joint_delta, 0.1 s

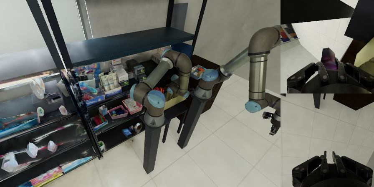R joints -97 -63 126 -161 -75 -17, -523 -416 -46, -15 -26 -95, 21 -95 22, 24. L joints 17 -20 92 -200 -128 -14, 184 -421 -173, -45 -63 -64, 78 8 -62, 46. Camera -482 711 785, 65 -42 -64, -54 -84 1

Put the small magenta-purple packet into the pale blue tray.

R500500500500500500499 L496443427574498500459
